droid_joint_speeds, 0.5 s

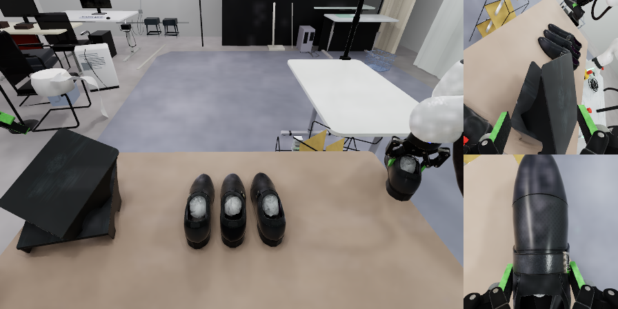R joints 31 -5 -43 -132 -10 140 26, 538 -531 107, 17 -10 -98, -47 -88 1, 74. L joints 41 40 -3 -59 -49 60 71, 580 598 240, -6 -89 -46, -61 -34 72, 88. Camera -5 26 597, 78 -2 -62, -3 -100 1

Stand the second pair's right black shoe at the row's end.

[0.00, -0.05, 0.05, -0.04, -0.05, 0.00, 0.04, 0.61, 0.00, 0.00, 0.00, 0.00, 0.00, 0.00, 0.00, 0.00]
